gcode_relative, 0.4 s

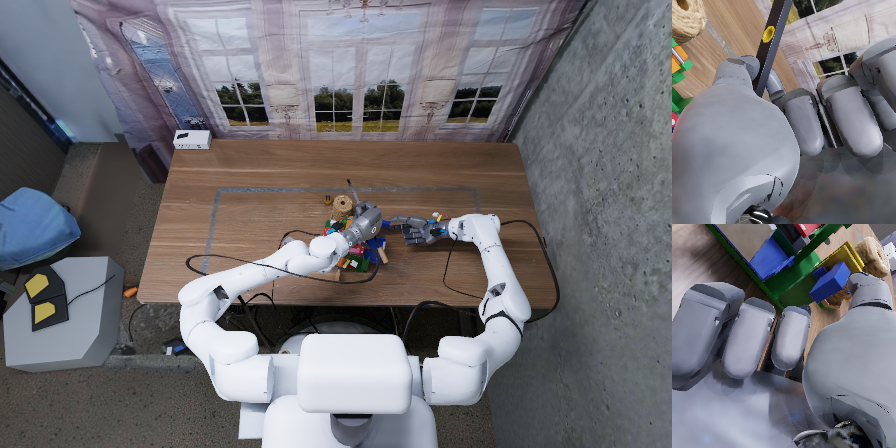R 573 -170 98, -5 100 2, -1 -2 100, 43, tips -70 -134 235, -66 -186 235, -26 -135 139, -12 -143 129, 5 -151 122. L 558 -58 221, 90 24 -36, 34 -91 24, 6, tips -63 160 215, -63 174 215, -32 147 125, -13 153 117, 9 153 118. Camera -107 31 1335, 48 0 -88, 1 -100 1

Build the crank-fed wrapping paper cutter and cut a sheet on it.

T1 G91 G1 X-0.2 Y10.5 Z0.2 A0.4 B0.5 C0.0 S45.9
T2 G91 G1 X0.0 Y0.0 Z0.0 A0.0 B0.0 C0.0 S0.0
